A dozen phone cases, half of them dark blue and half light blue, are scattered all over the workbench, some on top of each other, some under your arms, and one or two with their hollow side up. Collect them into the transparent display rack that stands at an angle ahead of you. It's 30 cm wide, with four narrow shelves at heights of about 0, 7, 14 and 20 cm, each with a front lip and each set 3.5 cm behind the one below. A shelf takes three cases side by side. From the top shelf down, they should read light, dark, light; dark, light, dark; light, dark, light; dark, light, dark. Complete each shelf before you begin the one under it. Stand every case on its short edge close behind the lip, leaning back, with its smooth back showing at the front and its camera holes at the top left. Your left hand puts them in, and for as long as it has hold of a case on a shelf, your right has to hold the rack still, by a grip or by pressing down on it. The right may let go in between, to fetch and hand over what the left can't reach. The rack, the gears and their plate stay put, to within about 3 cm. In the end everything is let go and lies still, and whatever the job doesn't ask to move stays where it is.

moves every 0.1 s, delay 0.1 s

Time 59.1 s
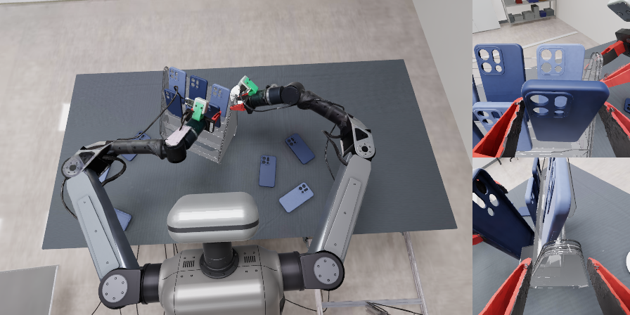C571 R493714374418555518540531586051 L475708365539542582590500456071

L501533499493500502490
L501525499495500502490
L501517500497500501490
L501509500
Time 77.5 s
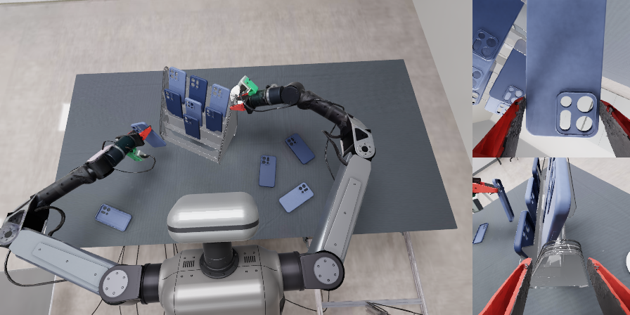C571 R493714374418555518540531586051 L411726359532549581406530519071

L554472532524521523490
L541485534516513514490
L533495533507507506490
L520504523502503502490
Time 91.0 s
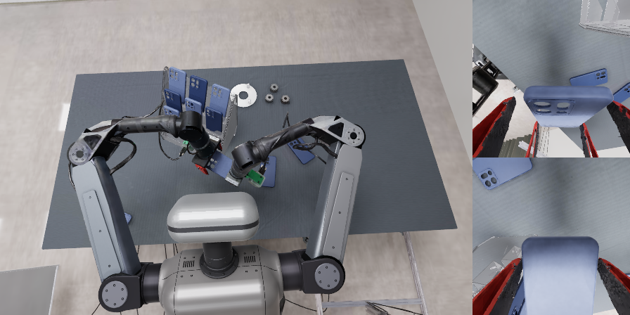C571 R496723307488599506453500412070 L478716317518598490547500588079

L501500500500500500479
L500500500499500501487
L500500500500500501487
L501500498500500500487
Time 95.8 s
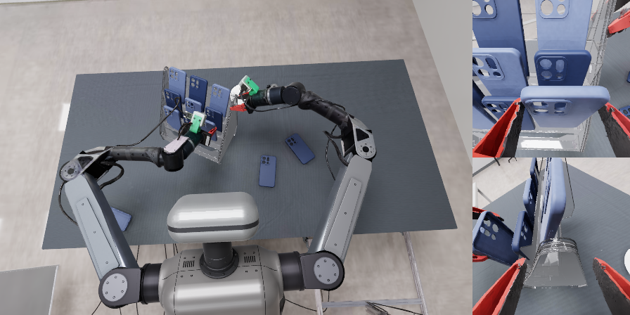C571 R494714375419555519541531586056 L470719355535557575590501457071

R497501500501499500489 L501503503
R497501500501499500489
R497501499501499500489 L500500502
R497501499
R498501500 L500500502
R498501500
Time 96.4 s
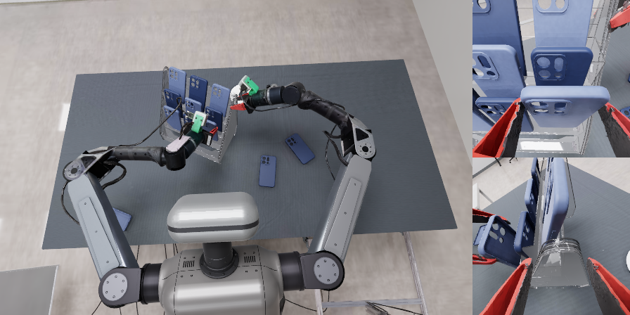C571 R494714375418554519541531586050 L471721356535557574590501457071

R498501499
R499501498
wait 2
L500504501
L501508502
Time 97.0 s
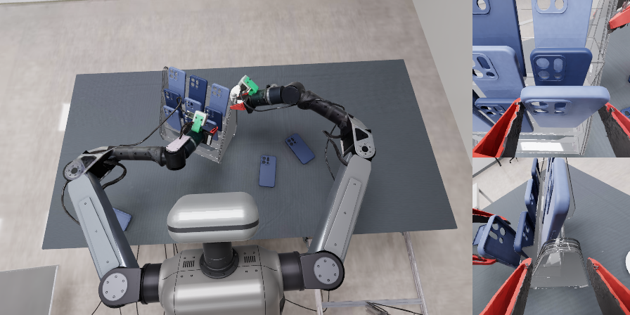C571 R494714375418554519540531586050 L471721357535556575590501457071

L502518502498500501490
L503525502496501501490
L503530501494501502490
L501532500493500502490
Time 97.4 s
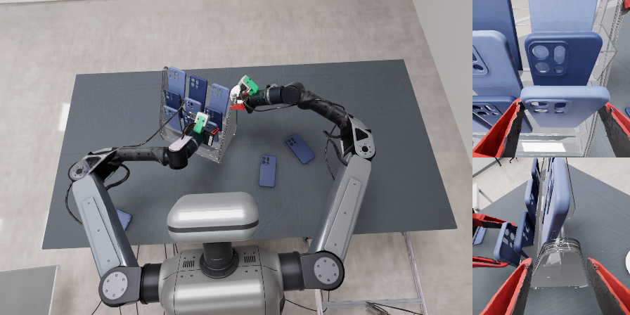C571 R494714375418554519540531586050 L472728358534559573590501457071

L501527499494500502490
L501521499496500501490
L502512499
L501507499
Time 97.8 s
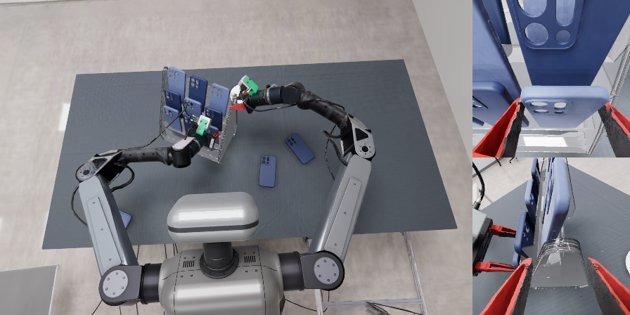C571 R494714375418554519540531586050 L472738358533565569590500457071

L501502499
hold
hold
hold
L500501500499500500514
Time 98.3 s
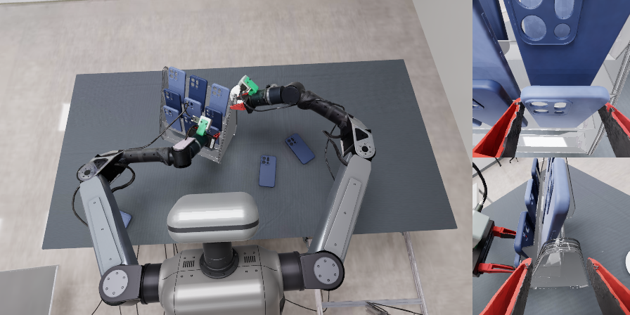C571 R494714375418554519540531586050 L472738358533565569590500457071

L500501500499500500508
L500500500500500500505
hold
hold
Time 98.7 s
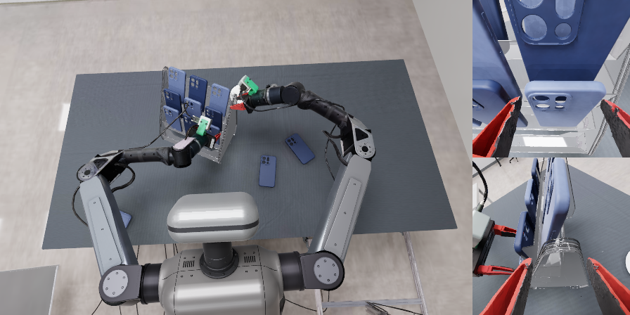C571 R494714375418554519540531586050 L472739358533565569590500457079

hold
L496494495
L492487490
R500500500499500500523 L491480480494495497519
R500500500500500500523 L489475475488490494519
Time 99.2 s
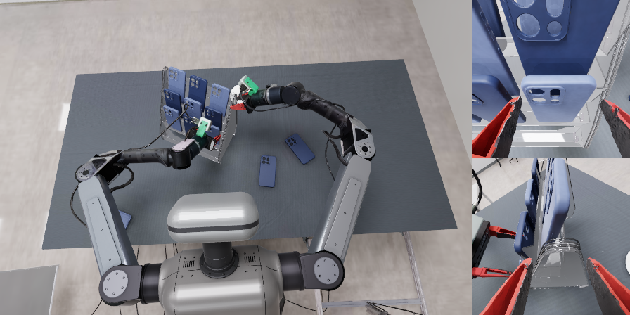C571 R493714375418554519540530586053 L471737354533566567590498457083

R508493498499500500516 L497473470479483490511
R519482498 L502474468471476488500
R529486490496503497527 L505473468469472490500
R538491484491506494527 L508474467469470492500
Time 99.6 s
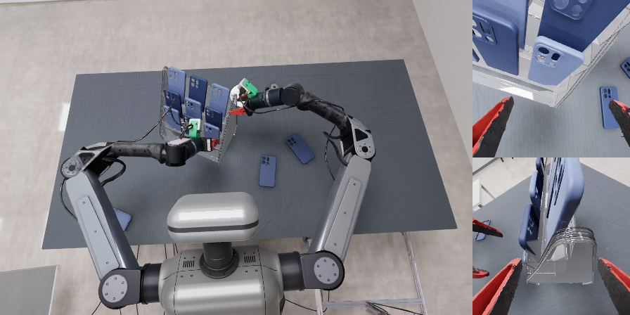C571 R494715371419557515539532586077 L470728341528582549596472492097

R538513472483509488515 L505476470470467495500
R536530463478512483500 L505477471471466496500
R531538457478514480500 L505478473472465498500
R529540456480516478500 L505480474471464499500
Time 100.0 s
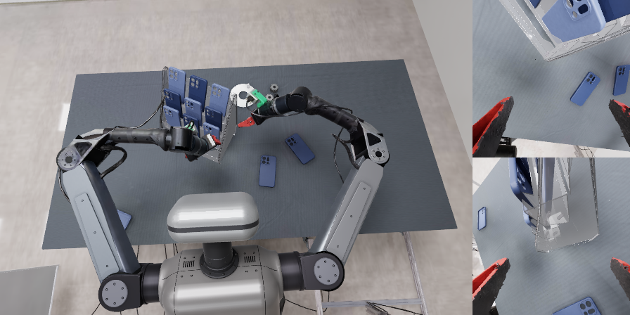C571 R507723359434575509558542570098 L472719327520596520582473551097

R529541455484518477500 L505485477474468500500
R528541455487519477500 L505489480477473501500
R528542454490520479500 L504500488486484501500
R527543454492522480500 L504510495494493500500
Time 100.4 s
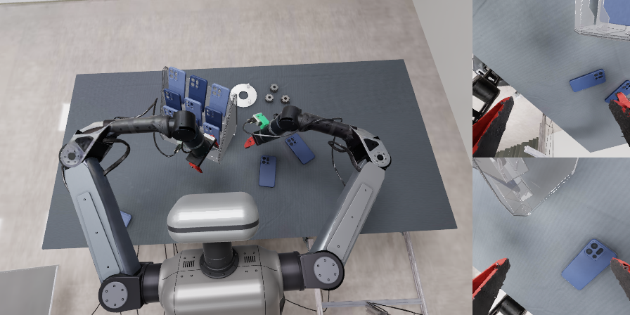C571 R517741341465594504586530541098 L475713318518598493551497586097

R527543453495524482500 L503511497498497500500
R526544453497525483500 L502509498
R524542456498524487500 L501503500
R521541460499522490500
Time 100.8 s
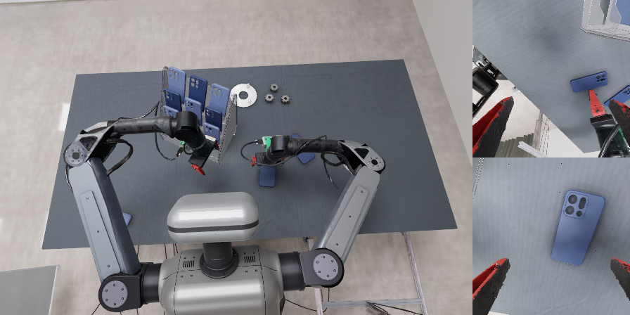C571 R528760322494599509600506501098 L475716317518598490547500588097

R515533473500514494500
R509527484499507497500
R507517494499504498500
R505509499
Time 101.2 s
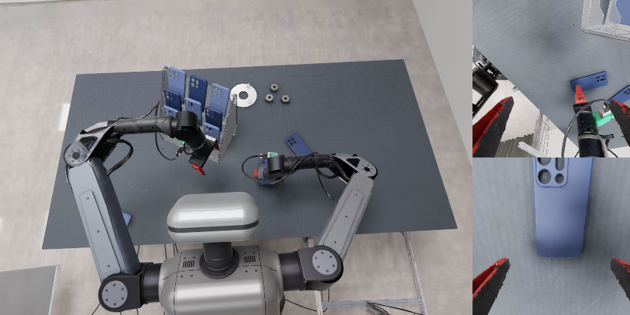C571 R531771314501600509599500489098 L475716317518598490547500588097

R504503501
R505500503
R505499503
R505498504
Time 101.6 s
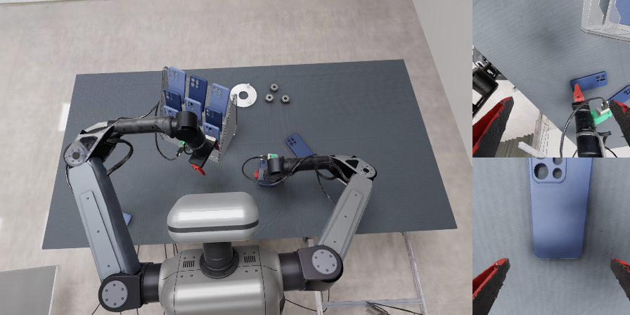C571 R531772314501600509599500489098 L475716317518598491547500588097

R505498504
R504499503
R502499502
R502499501
hold
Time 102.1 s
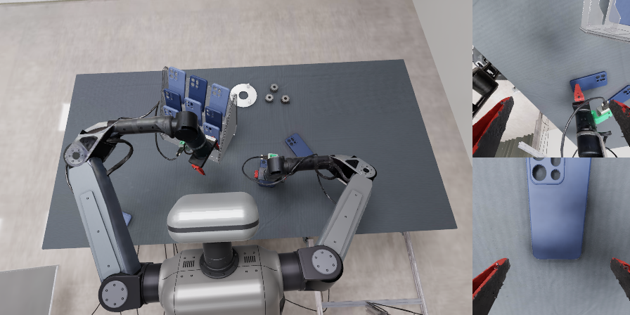C571 R532772314501600509599500488098 L476716317518598491547500588097

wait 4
R499507500
R499515500500500501500
R498524499
R498531495
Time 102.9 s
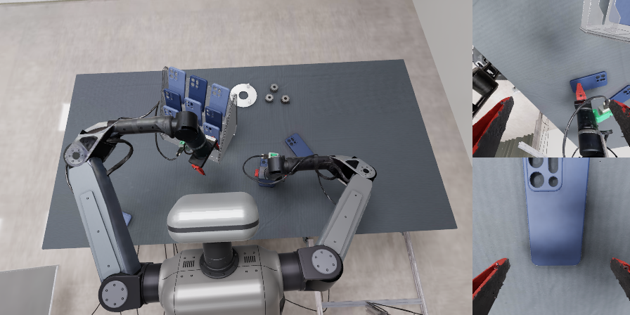C571 R532774316501599510599500487098 L476716317518598491547500588097

R498527494
R497521494
R496513496
R495509497
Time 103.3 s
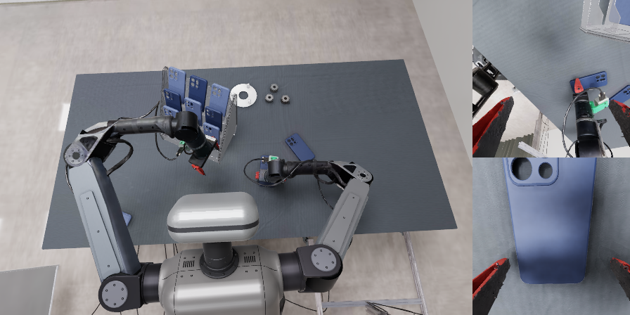C571 R534783315502600510599500486098 L476716317518598491547500588097

R495505498
R495503498
R495502498
R495501498
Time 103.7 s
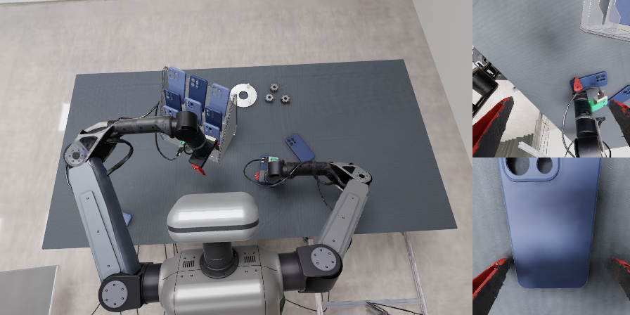C571 R534784315502600509599500486098 L476716317518598491547500588097

R495501498499499501460
R496501499500499501460
R499501500500499500474
R500500499500500500488
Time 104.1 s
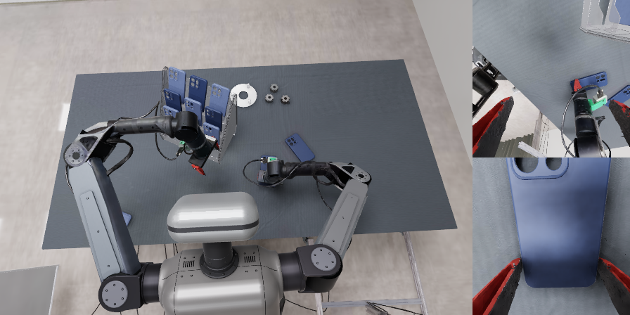C571 R533784315501600509599500487071 L476716317518598491547500588097

R499500499500500500489
R500500499500500500489
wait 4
R501492500
R502483500
R497467500501495501490
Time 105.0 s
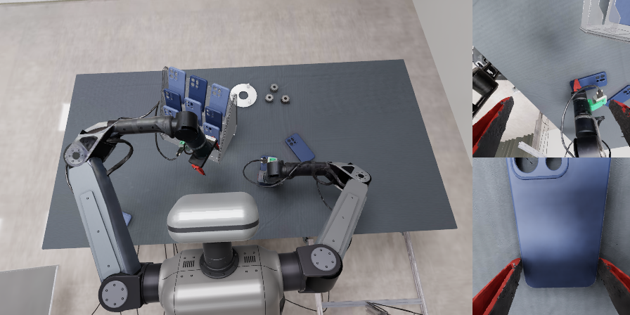C571 R532784314501600508599500487071 L476716317518598491547500588097

R492455504503491502490
R477448503507478506490
R463446501510466509490
R454445497512460510490
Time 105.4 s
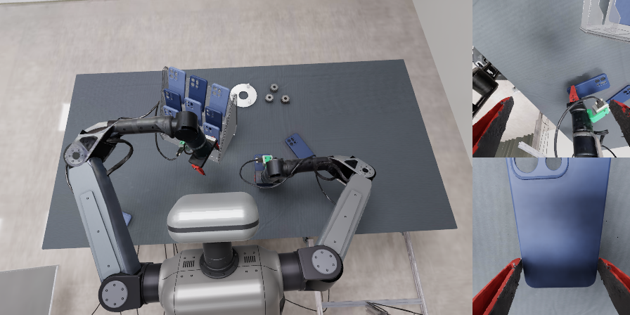C571 R526769312493599511599506510071 L476716317518598491547500588097

R451445497514458509490
R449445496516457507490
R449446496517458506490
R456453496516465504490
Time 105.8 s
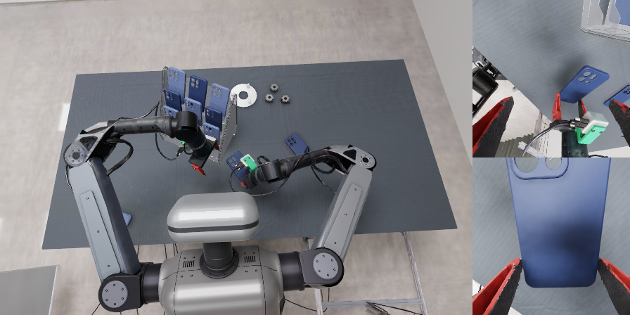C571 R507750309472595517575510565071 L476716317518598491547500588097

R464460496514471503490
R480476497508483501490
R493489500504495500490
R499496501
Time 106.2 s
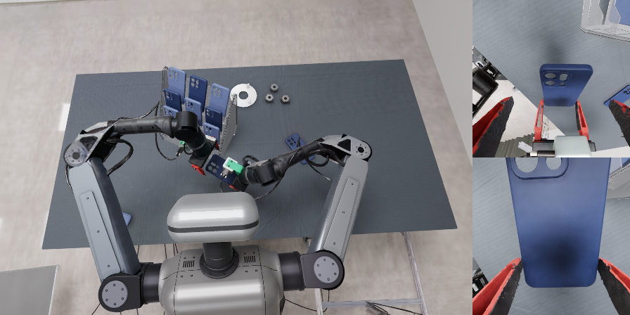C571 R496738307462590520550502586071 L476716317518598491547500588097

R500498500
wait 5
L502507501499500500494
L505513503499500500494
L508523501
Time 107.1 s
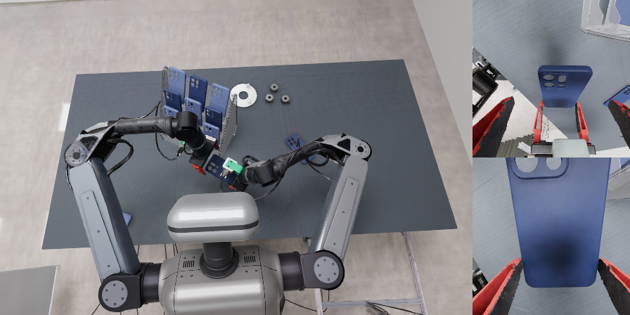C571 R496737307462590520550501587071 L476718318518598490547500588094

L509528500
L508526497499501500500
L506522495
L504515496
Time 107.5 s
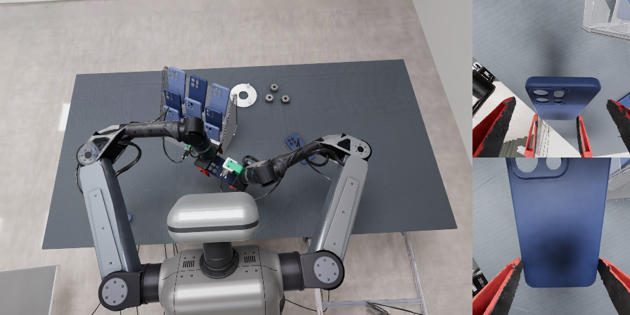C571 R496737307462590520550501587071 L479727318518598490547500588092

L503511497
L502506498
L501502498
L501500499500501500466
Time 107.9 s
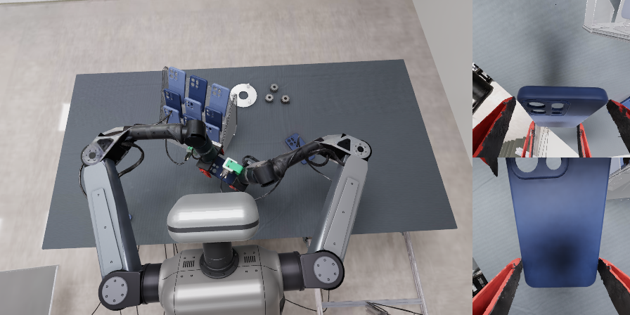C571 R496737307462590520550501587071 L479731318518598490547501588092

L501500499500501500466
L501500498500501500479
L501500499500501500487
L501500499500501500487
